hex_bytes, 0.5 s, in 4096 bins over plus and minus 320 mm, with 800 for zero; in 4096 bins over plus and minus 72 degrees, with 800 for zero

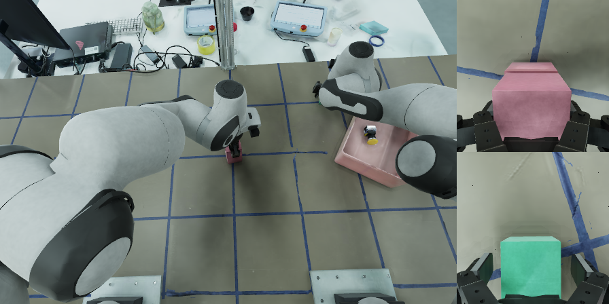R 392 848 631, 6 98 20, 96 0 -28, 76. L -19 782 372, -1 100 0, 22 0 -98, 54. Camera 876, -4 91 41, 100 4 0

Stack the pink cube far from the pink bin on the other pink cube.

7FE8017FF8008008009268007FF7FE7FC8087FE004
